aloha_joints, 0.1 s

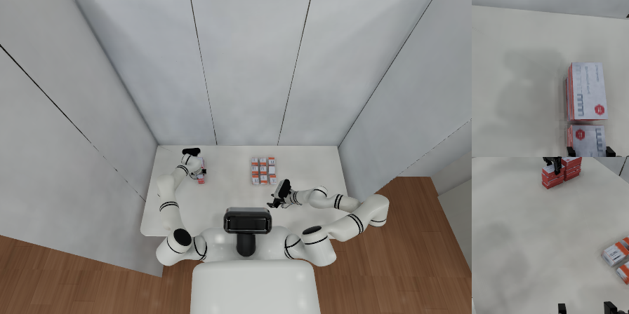R joints 29 55 -142 -118 -107 -33 173, 290 -149 158, 26 48 -84, 88 -47 0, 49. L joints -62 -89 148 39 98 52 -211, 495 256 63, 26 2 -96, 8 -100 0, 36. Camera -159 16 1396, 50 2 -87, -1 -100 -2
[-1.088, -1.556, 2.583, 0.689, 1.704, 0.904, -3.683, 0.61, 0.514, 0.959, -2.479, -2.057, -1.875, -0.581, 3.023, 0.82]

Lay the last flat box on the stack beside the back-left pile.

[-1.087, -1.558, 2.581, 0.686, 1.702, 0.905, -3.679, 0.41, 0.514, 0.959, -2.479, -2.057, -1.875, -0.581, 3.023, 0.84]
